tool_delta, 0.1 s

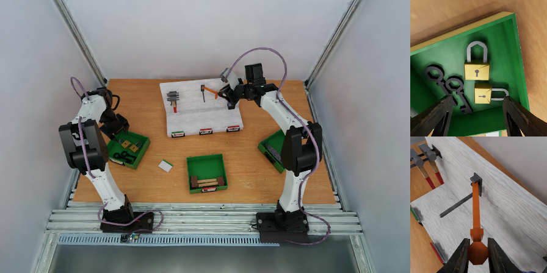R 74 734 646, -69 57 46, 56 0 83, 18. L -369 864 505, 6 100 -5, 63 0 78, 50. Camera 951, 1 86 50, 100 -1 0

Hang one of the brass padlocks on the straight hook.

R500500500500500500499 L506502543499501501501
